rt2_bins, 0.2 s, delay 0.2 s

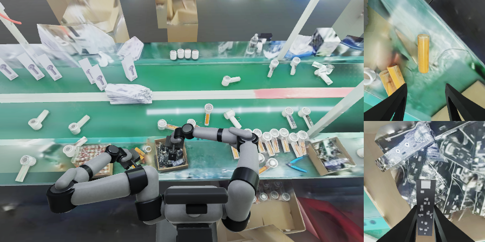R 358 76 92, -1 0 -100, 12 99 -1, 19. L 261 316 106, -1 0 -100, -69 73 1, 46. Camera -100 47 1196, 51 -1 -86, -1 -100 1

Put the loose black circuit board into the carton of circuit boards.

0 129 128 121 128 128 128 255 128 128 128 128 128 128 122
